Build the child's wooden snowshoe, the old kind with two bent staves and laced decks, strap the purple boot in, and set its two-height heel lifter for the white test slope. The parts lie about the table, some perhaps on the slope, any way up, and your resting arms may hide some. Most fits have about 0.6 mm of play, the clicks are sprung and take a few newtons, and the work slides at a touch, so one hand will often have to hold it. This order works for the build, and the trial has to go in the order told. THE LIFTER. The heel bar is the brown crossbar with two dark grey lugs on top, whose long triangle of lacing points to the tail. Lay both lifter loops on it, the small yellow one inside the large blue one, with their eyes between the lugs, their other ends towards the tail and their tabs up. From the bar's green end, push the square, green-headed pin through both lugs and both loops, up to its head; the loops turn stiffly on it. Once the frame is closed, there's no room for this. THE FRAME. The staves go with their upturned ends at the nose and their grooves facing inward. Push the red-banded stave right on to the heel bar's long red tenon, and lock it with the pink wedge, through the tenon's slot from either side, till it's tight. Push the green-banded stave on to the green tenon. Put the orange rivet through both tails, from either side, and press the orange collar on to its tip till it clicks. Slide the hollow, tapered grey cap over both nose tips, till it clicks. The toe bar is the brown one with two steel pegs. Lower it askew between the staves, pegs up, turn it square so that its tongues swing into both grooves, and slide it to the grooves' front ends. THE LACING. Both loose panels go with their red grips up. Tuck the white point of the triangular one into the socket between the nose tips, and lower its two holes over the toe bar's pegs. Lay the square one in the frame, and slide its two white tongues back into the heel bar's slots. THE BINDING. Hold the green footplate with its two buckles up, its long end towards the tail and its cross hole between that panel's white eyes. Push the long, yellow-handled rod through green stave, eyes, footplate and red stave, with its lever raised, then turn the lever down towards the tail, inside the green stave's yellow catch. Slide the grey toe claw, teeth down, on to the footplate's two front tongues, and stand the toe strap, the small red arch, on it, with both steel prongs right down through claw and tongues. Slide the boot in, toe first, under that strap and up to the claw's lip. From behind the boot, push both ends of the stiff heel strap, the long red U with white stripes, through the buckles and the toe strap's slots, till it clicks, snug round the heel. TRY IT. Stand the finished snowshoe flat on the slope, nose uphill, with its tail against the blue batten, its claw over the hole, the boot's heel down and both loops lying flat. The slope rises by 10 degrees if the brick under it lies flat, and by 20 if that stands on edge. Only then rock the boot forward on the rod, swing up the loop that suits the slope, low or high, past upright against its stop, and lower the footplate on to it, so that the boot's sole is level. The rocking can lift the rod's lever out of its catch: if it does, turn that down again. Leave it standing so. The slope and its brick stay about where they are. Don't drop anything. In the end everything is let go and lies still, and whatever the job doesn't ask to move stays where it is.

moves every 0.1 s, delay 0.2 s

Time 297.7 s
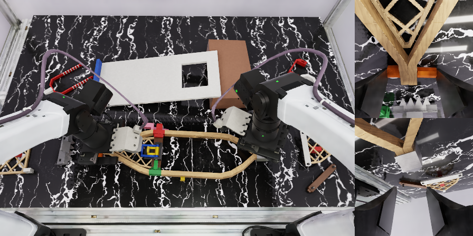C563 R568663305519598496547495588045 L451680312523597498492500400071

R523497484505549504500
R523501484504549504500
R523505482503549504500
R522509482503548504500
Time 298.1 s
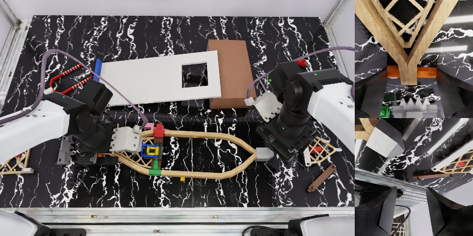C563 R578660302513599495587492549045 L451680312523597498492500400071

R521511484503548504500
R521514487505548503500
R521516490506548503500
R522519491506548503500
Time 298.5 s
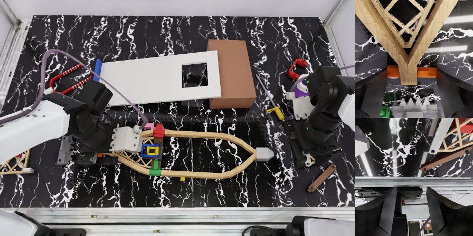C563 R586662296507599492600493501045 L451680312523597498492500400071

R522520493507547502500
R522520495507546502500
R522520496507545501500
R519517498507539501500
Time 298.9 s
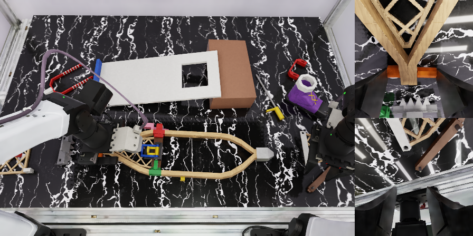C563 R594667292502600494588495454045 L451680312523597498492500400071

R516515499506533500500
R509511502505521500500
R504507503504512500500
R501505504503505500500
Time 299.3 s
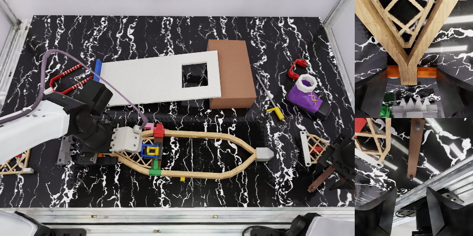C563 R600671290500600497566498425045 L451680312523597498492500400071

R500504503502503501500
R500504501
R500504500
R500504500
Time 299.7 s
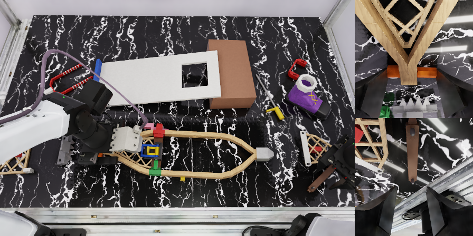C563 R600671291500600499563499422045 L451680312523597498492500400071

R499503500
hold
hold
hold
